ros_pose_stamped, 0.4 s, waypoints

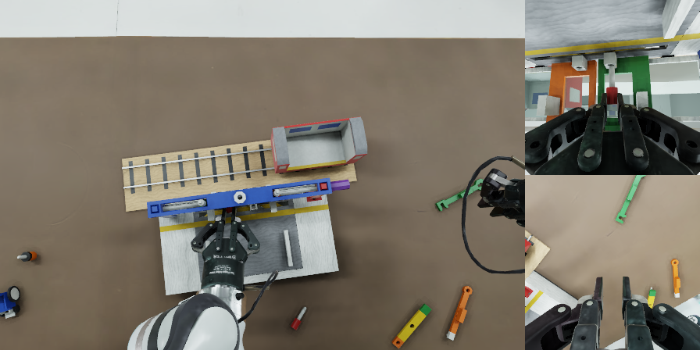R 495 -384 260, -1 0 -100, -64 -77 1, 20. L 490 74 132, 87 -2 -50, 3 100 1, 16. Camera 454 15 873, 15 -1 -99, 0 -100 1
right_pose: {position: {x: 0.4947, y: -0.3838, z: 0.2596}, orientation: {x: 0.941, y: -0.339, z: -0.002, w: 0.003}}
right_gripper: {position: 0.0201}
left_pose: {position: {x: 0.4902, y: 0.0741, z: 0.1316}, orientation: {x: 0.016, y: 0.865, z: -0.001, w: 0.502}}
left_gripper: {position: 0.0155}

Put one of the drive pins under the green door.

right_pose: {position: {x: 0.4945, y: -0.3834, z: 0.2596}, orientation: {x: 0.940, y: -0.340, z: -0.002, w: 0.000}}
right_gripper: {position: 0.0197}
left_pose: {position: {x: 0.4919, y: 0.0728, z: 0.1192}, orientation: {x: 0.015, y: 0.867, z: 0.004, w: 0.498}}
left_gripper: {position: 0.0000}
